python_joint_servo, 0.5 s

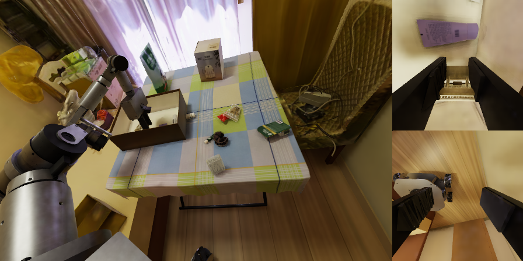R joints 136 -70 -54 -107 13 149 -8, 440 -444 -1, -30 2 -95, 1 -100 -2, 72. L joints 41 33 -99 -77 -66 118 43, 549 638 74, -21 -12 -97, -82 -52 24, 32. Base. Head 35 54. Camera 291 27 596, 44 51 -74, 50 -82 -27
right.servo_j([2.367, -1.221, -0.936, -1.861, 0.234, 2.593, -0.134])
right.gripper.move(0.072)
left.servo_j([0.715, 0.577, -1.727, -1.351, -1.159, 2.057, 0.749])
left.gripper.move(0.032)
base.move(0.000, 0.000, 0.000)
head.move(0.604, 0.951)

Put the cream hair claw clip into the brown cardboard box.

left.servo_j([0.789, 0.647, -1.734, -1.331, -1.104, 1.973, 0.785])
left.gripper.move(0.027)
